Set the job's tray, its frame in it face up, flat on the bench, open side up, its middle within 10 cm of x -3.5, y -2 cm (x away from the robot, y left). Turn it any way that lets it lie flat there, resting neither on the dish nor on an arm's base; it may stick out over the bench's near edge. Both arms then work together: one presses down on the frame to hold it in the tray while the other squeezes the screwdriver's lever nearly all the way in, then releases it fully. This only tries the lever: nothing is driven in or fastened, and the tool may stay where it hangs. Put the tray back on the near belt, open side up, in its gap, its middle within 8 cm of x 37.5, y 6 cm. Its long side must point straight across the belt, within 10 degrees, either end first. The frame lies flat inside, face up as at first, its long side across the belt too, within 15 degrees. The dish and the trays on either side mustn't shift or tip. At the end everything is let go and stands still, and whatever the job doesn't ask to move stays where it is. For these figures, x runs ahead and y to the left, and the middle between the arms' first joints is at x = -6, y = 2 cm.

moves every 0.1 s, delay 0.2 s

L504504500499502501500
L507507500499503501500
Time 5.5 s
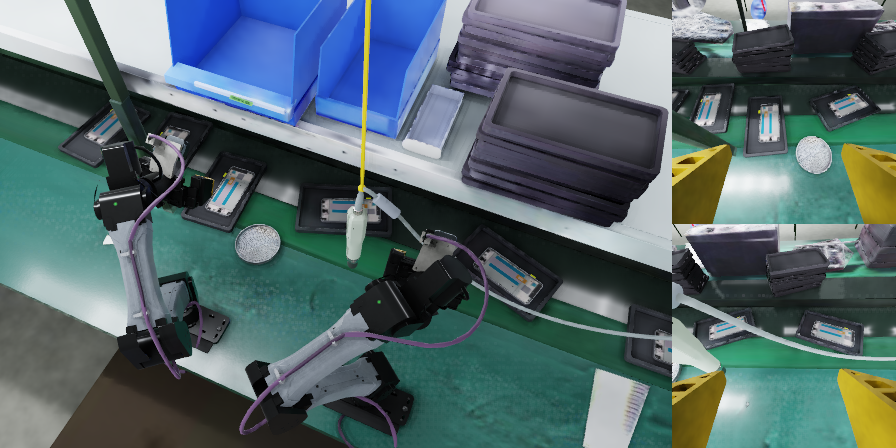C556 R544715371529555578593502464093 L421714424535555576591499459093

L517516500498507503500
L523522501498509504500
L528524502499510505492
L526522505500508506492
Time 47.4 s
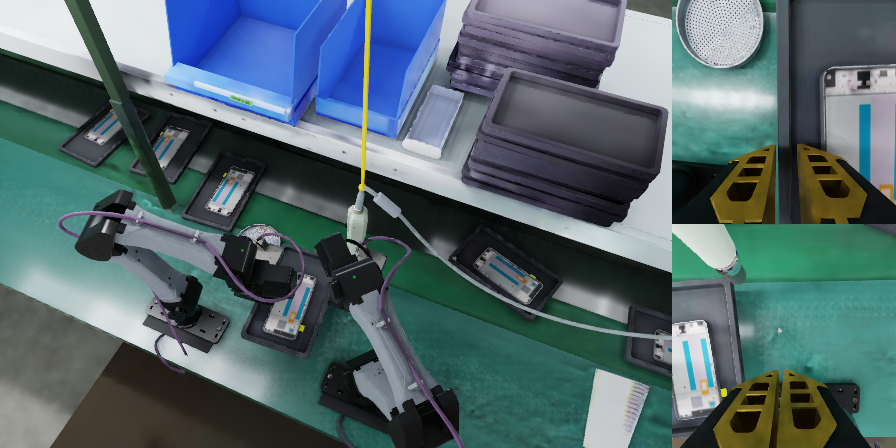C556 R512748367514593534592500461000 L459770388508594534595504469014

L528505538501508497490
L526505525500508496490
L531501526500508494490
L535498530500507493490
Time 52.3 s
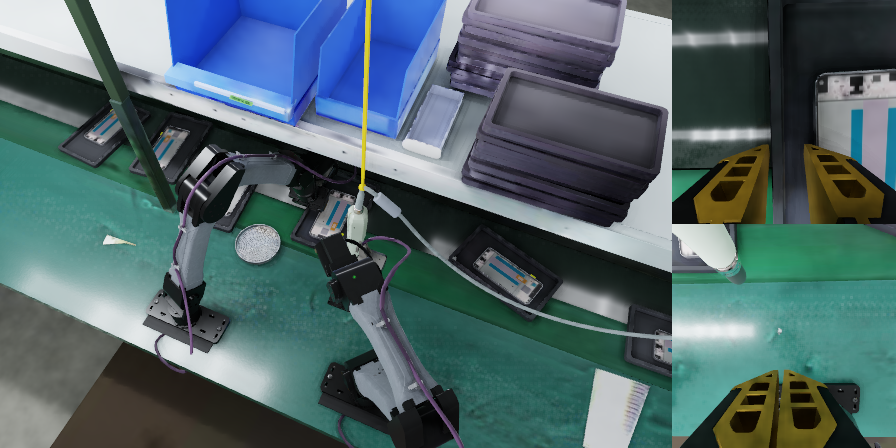C556 R512748367514593534592500461000 L484787457513594532591501459026

L476446468512500495523
L479447469514500494514
L484459477513499496511
L488467486511498496500
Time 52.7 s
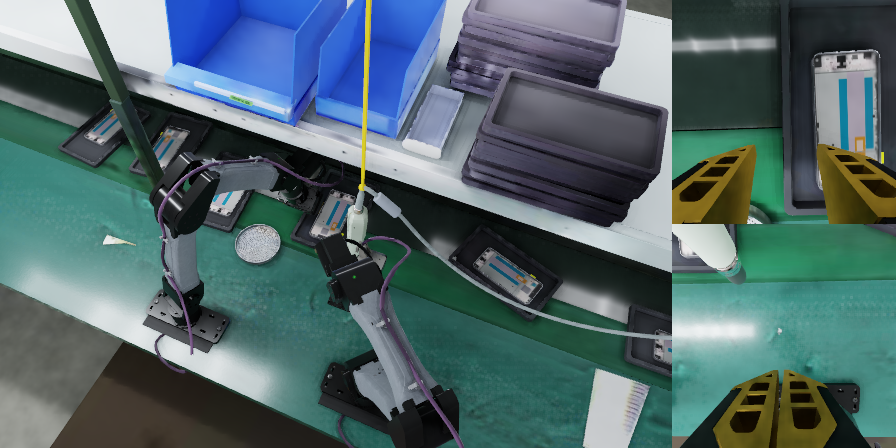C556 R512748367514593534592500461000 L476773446519590538590499457057

L494477496509497497500
L496484500507496498500
L499485503506496498500
L500485503506497498500
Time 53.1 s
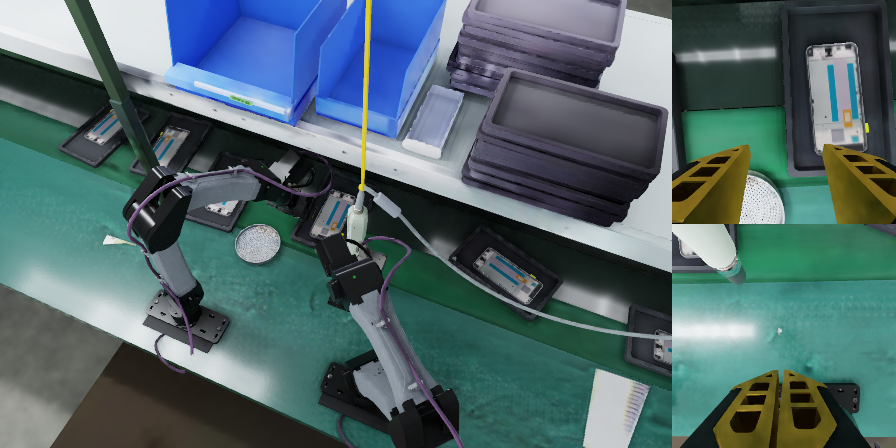C556 R512748367514593534592500461000 L474770443520589542590500457060

L501485503505497498500
L501485503505497498500
L501486503505498498500
L500488503504498498500
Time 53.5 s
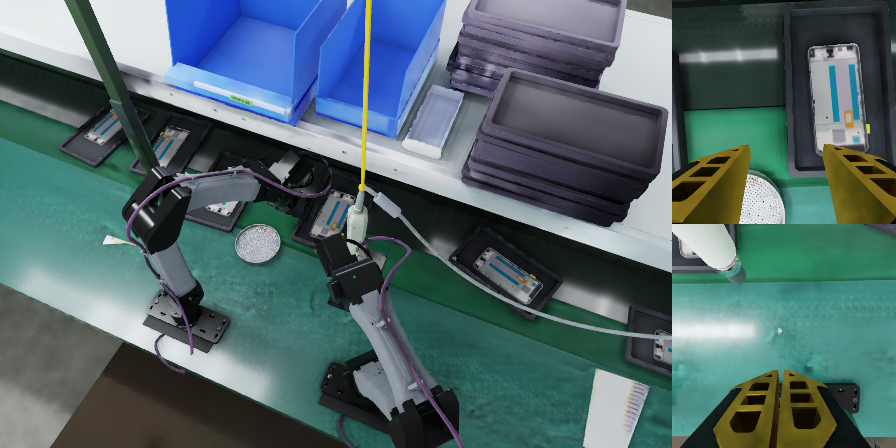C556 R512748367514593534592500461000 L474769443520588543591501458060

L500493502
L501498501
hold
hold
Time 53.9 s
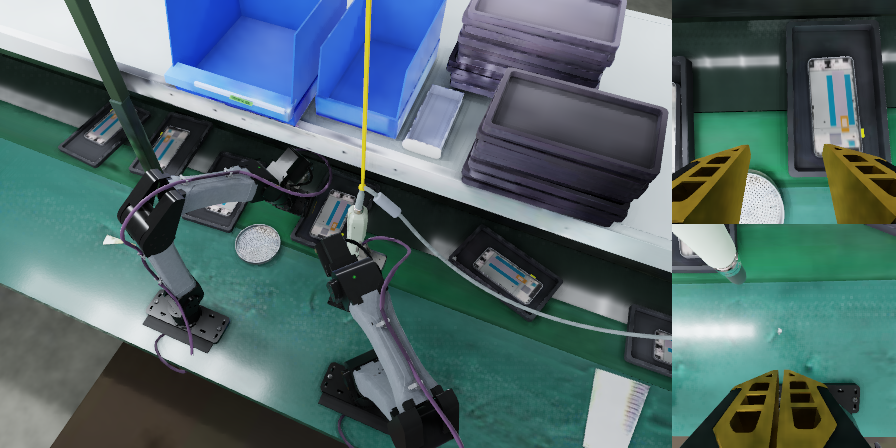C556 R512748367514593534592500461000 L474766444520586547591501460060

hold
hold
hold
hold
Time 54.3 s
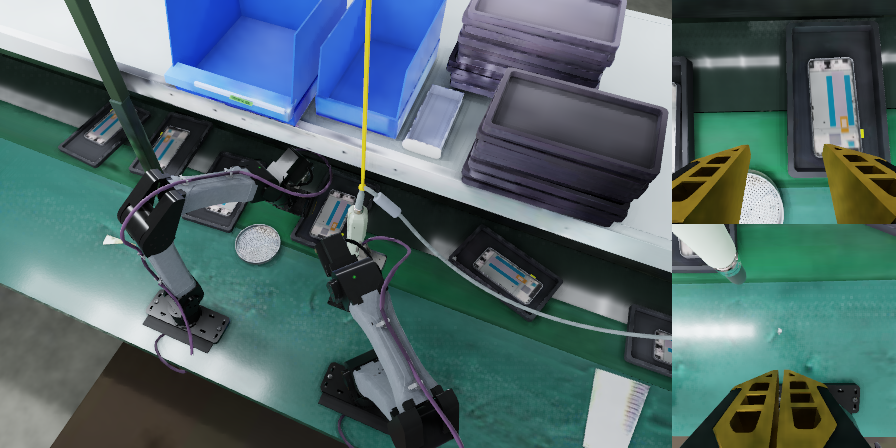C556 R512748367514593534592500461000 L474766444520586547591501460060

hold
hold
hold
hold
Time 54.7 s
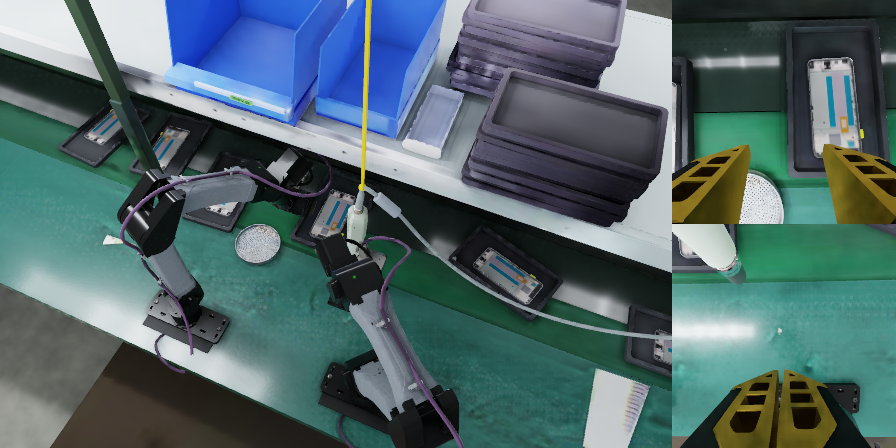C556 R512748367514593534592500461000 L474766444520586547591501460060

hold
hold
hold
hold
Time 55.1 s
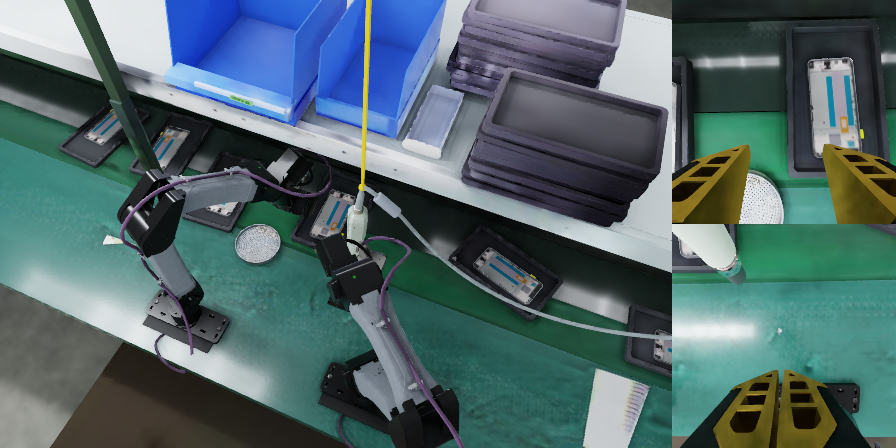C556 R512748367514593534592500461000 L474766444520586547591501460060

done
